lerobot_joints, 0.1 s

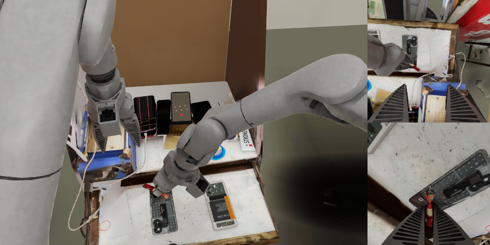R joints 13 -9 -130 -91 -63 24 17, 486 120 24, 23 35 -91, -84 54 -1, 15. L joints -60 -18 -169 -90 -18 -55 5, 489 200 252, 5 1 -100, -14 99 0, 81. Camera -64 49 906, 69 -2 -73, -5 -100 -2
{"right_j1.pos": 12.7, "right_j2.pos": -9.2, "right_j3.pos": -129.7, "right_j4.pos": -91.5, "right_j5.pos": -62.6, "right_j6.pos": 23.9, "right_j7.pos": 17.2, "right_grip.pos": 12, "left_j1.pos": -60.1, "left_j2.pos": -17.5, "left_j3.pos": -169.5, "left_j4.pos": -90.0, "left_j5.pos": -17.7, "left_j6.pos": -55.2, "left_j7.pos": 5.3, "left_grip.pos": 67}

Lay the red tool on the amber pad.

{"right_j1.pos": 13.1, "right_j2.pos": -9.5, "right_j3.pos": -129.6, "right_j4.pos": -92.0, "right_j5.pos": -62.4, "right_j6.pos": 24.0, "right_j7.pos": 17.4, "right_grip.pos": 9, "left_j1.pos": -60.1, "left_j2.pos": -17.5, "left_j3.pos": -169.5, "left_j4.pos": -90.0, "left_j5.pos": -17.7, "left_j6.pos": -55.2, "left_j7.pos": 5.3, "left_grip.pos": 68}
